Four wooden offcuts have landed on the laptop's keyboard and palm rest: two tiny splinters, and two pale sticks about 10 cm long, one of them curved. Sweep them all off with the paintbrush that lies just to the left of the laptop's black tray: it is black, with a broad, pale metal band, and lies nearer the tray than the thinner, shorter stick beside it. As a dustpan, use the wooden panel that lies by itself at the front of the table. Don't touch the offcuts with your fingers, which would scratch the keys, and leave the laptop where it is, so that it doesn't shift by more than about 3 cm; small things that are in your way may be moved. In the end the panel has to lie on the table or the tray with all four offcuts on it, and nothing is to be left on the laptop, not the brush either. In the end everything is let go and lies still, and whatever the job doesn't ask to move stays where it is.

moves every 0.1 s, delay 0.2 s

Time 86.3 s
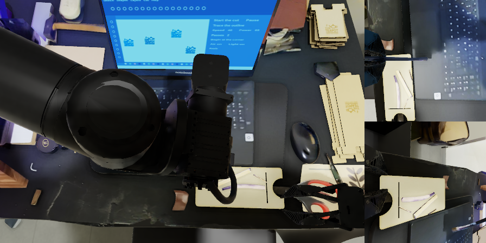C574 R547671247420560504504499600025e612568194 L499633266501600503599499488008e421538283

R488501493501500500500 L469506503511500499500
R488500492 L468508497508500500500
R486500491 L468510497508500501500
R482500491 L466512500511500500500
R480499490500501501500 L465514496509499500500
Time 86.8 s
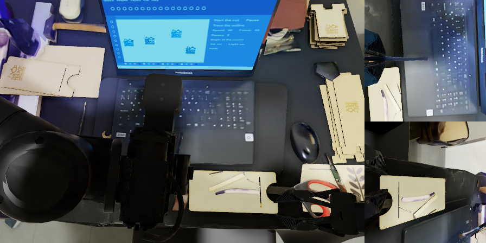C574 R543671244421561504504498600025e611568192 L486636268504598519599499488008e409537278

R480499492 L464515495509499500500
R479500492 L464515499511499500500
R479499494 L463516497509499501500
R477499495 L464517498509499500500
R474499497 L464517501511499499500
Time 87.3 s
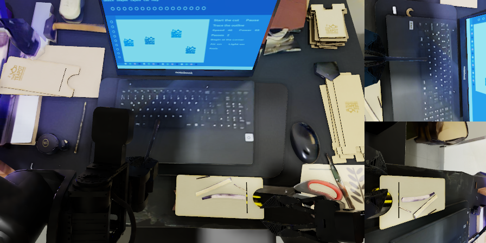C574 R534671241420560505504498600025e610568189 L470641270506591541599499488008e398540268

R473499497 L464518500510499500500e479510469
R474499498 L465518500509499501500e482510469
R474499499 L465517503510499500500
R473498500 L467517504511499499500
R473498500 L465518503511499500500
